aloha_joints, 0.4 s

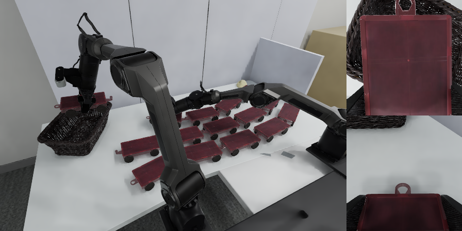R joints 42 163 -137 71 18 -81, 478 224 41, 42 79 -44, 88 -47 -1, 75. L joints 16 115 -107 16 69 -75, 439 496 210, 20 34 -92, 98 -5 19, 74. Camera -229 435 569, 74 -33 -58, -41 -91 0
[0.279, 2.008, -1.859, 0.274, 1.203, -1.302, 0.74, 0.741, 2.847, -2.386, 1.234, 0.311, -1.407, 0.75]

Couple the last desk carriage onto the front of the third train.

[0.188, 2.071, -1.980, 0.244, 1.195, -1.140, 0.62, 0.741, 2.847, -2.386, 1.234, 0.311, -1.407, 0.62]
